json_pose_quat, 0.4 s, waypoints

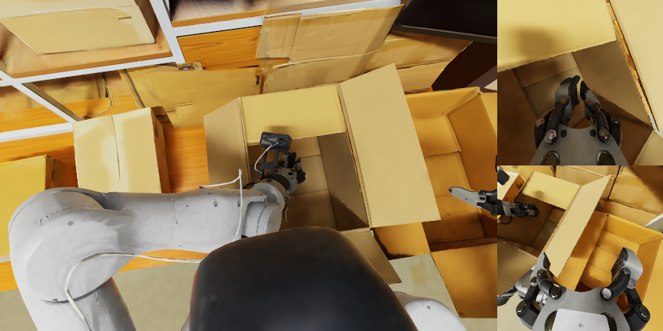R 253 -449 423, 75 33 -58, 40 -92 -1, 121. L 370 -146 254, 56 -58 -59, -41 -81 41, 0. Camera 190 13 950, 27 -4 -96, -16 -99 0
{"right": {"position": [0.253, -0.449, 0.423], "rotation": [0.098, -0.870, -0.178, -0.448], "gripper": 0.121}, "left": {"position": [0.370, -0.146, 0.254], "rotation": [0.280, 0.883, -0.120, 0.357], "gripper": 0.000}}

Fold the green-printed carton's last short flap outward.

{"left": {"position": [0.386, -0.157, 0.237], "rotation": [0.280, 0.883, -0.110, 0.360]}}
